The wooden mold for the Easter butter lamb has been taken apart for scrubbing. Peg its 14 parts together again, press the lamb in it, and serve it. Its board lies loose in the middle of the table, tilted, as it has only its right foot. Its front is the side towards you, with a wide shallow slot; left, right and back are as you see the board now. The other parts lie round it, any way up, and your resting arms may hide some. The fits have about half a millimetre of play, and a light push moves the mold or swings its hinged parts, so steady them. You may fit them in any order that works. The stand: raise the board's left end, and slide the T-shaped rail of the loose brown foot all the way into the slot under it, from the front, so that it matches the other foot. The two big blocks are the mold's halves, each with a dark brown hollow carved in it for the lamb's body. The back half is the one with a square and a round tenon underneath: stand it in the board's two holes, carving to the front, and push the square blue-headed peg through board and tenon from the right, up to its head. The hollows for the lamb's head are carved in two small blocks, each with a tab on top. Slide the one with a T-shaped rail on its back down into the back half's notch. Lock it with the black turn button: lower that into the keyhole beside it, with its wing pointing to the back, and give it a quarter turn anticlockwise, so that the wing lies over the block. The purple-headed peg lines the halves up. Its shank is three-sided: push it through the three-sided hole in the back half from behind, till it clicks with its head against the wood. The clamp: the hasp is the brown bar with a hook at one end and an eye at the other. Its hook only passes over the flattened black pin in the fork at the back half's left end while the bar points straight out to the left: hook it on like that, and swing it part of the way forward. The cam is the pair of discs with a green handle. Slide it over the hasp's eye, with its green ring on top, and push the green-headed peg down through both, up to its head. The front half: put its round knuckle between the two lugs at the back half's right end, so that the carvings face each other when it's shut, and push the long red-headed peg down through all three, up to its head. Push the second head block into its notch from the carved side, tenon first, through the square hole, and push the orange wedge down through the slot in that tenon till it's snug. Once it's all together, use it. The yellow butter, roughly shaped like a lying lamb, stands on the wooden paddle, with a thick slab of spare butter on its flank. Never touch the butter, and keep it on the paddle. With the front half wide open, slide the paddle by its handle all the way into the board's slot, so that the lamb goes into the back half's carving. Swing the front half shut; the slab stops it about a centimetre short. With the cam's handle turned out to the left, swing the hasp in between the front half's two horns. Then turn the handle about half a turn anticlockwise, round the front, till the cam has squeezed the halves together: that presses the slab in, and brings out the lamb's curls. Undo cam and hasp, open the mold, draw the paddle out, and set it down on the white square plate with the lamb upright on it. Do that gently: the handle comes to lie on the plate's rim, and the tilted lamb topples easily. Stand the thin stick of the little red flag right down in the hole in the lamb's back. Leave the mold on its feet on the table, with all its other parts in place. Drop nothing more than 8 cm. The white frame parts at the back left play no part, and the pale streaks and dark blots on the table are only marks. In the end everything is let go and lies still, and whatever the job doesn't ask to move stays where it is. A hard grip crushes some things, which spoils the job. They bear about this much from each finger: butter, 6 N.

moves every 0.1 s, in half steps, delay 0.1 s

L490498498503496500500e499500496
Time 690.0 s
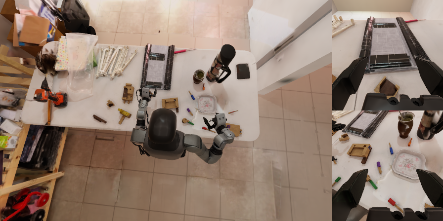C578 R567713291470560574595510530082e564708228 L469739349521533592598499478082e455730261

L465496492507486502500e493500482
L429486483514472504500e488500463
L392470472522460505500e483496447
L362454457530450509500e478492435
L344436438536442512500e476484426
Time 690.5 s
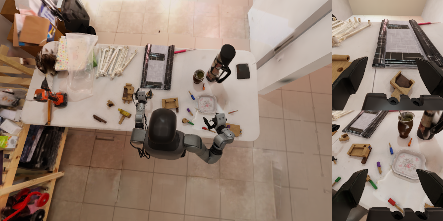C578 R567713291470560574595510530082e564708228 L456739344504527596600503495082e453729254

L341418421538438515500e477478421
L346402406541438518500e479470420
L363394397542444520500e481464425
L384392398540450521500e483462431
L409398407536458519500e487464443
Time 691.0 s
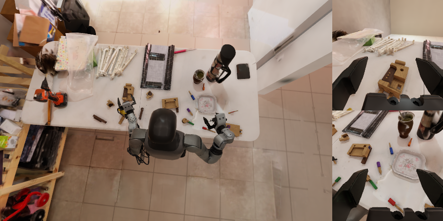C578 R567713291470560574595510530082e564708228 L424723325460500592591510540082e449724236

L435414424530468514500e489468458
L458440449519480511500e493478472
L479466474511490507500e497488487
L488484489504496505500
L491492492
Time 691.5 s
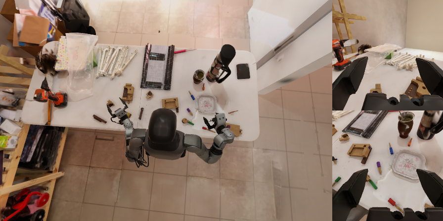C578 R567713291470560574595510530082e564708228 L414710313446482582582509556082e447719229

L492496493
L492496493
L493496495
L496496495
L497498497
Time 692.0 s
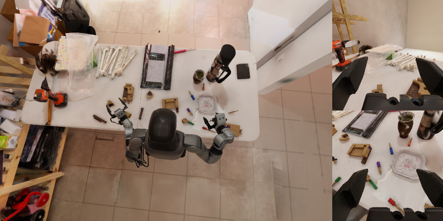C578 R567713291470560574595510530082e564708228 L413709312445481582582509557082e447719229

hold
hold
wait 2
L485516491498494494500e497496497
L450556463494478479500e488484489
L403604419487454464500e480470478
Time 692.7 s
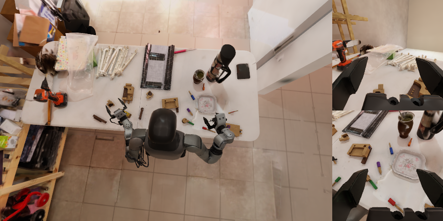C578 R567713291470560574595510530082e564708228 L411710311442483580580509559082e446717228

L376630372483436457500e476462473
L375620346483428463500e478462476
L407584369487440474500e485472484
L454544427493468488500e492488493
L485518471496488495500
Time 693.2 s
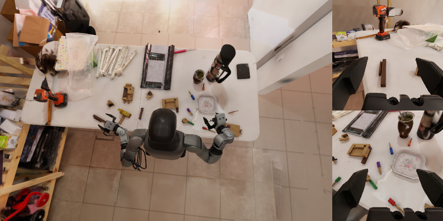C578 R567713291470560574595510530082e564708228 L388732286413507549549500587082e442711223

L498508491
L501506494
L500506497
L500506497
L500506497
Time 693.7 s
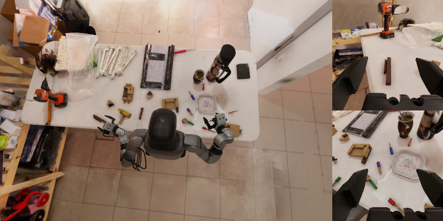C578 R567713291470560574595510530082e564708228 L387733284412509546546500589082e442710223

L500504497
hold
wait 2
L500514500499500498500e500504503
L500544500495500491500e499512511
L501578502492502483500e498520520
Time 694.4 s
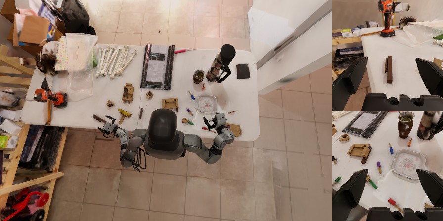C578 R567713291470560574595510530082e564708228 L387734283412510546546501589082e442710223

L504598502490502478500e497524525
L506596498488502479500e497522525
L506570498491502486500e497516518
L503536497495502494500e498508510
L501512502
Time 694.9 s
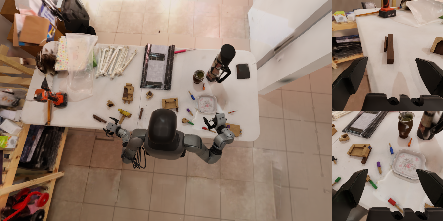C578 R567713291470560574595510530082e564708228 L388752283414524545547502588082e441715227

hold
L501500504
L501500504
L501500504
hold
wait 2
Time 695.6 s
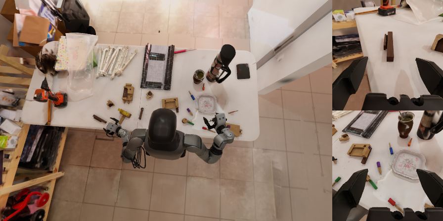C578 R567713291470560574595510530082e564708228 L388753283415525546548502588082e441715228

hold
L500500500500500500460
L500500500500500500460
L500500500500500500469
L500500500500500500487
hold
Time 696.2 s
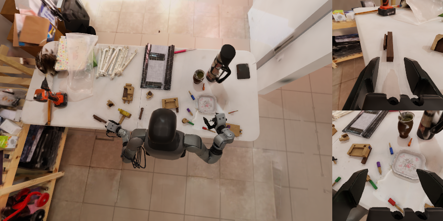C578 R567713291470560574595510530082e564708228 L388753283415525546548502588039e441715228

hold
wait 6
L484500505
L469500510
L456504512
L452506511
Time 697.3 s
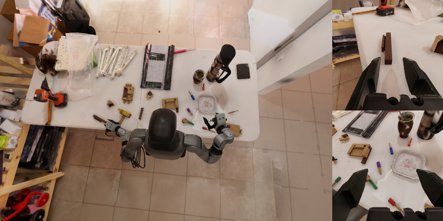C578 R567713291470560574595510530082e564708228 L385754285416525547549502587037e440715230

L461508509
L467506504
L479502499
L485498497
L490496498
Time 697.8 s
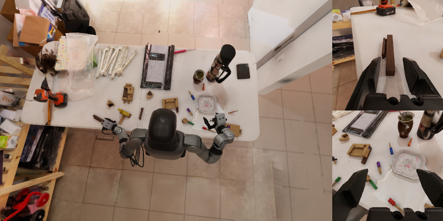C578 R567713291470560574595510530082e564708228 L379755288415526547549502587037e437717234

L492496499
L494496499501496502468
L494496499501496502468
L496496498500498500482
L497500497500498500491
